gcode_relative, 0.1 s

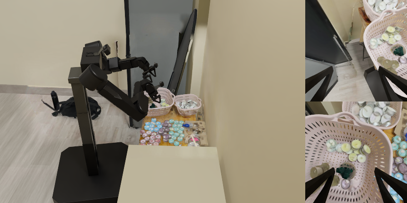R 432 56 125, 50 10 -86, 19 -98 -1, 87. L 438 301 161, 51 -26 -82, -45 -89 0, 99. Camera 133 -1609 1255, 13 82 -56, 99 -16 0

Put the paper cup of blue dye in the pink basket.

T1 G91 G1 X9.7 Y-10.3 Z6.0 A-0.1 B-0.2 C-0.8 S88.2
T2 G91 G1 X0.0 Y0.0 Z0.0 A0.0 B0.0 C0.0 S98.8
